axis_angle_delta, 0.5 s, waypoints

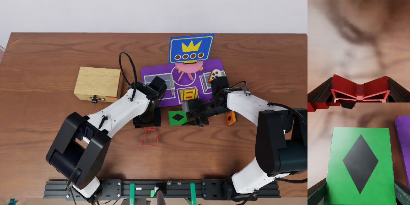R 275 -95 64, -9 76 -64, 99 11 -1, 58. L 242 47 63, -16 -10 -98, 5 -99 9, 50. Camera 67 36 793, 35 -1 -94, 0 -100 1

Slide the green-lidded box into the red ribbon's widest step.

right position: 0.1 4.5 -0.3; rotation: 0.73 0.04 0.68 10.3; gripper: 1.7
left position: -0.1 0.3 2.8; rotation: -0.49 -0.58 -0.66 23.9; gripper: 0.8
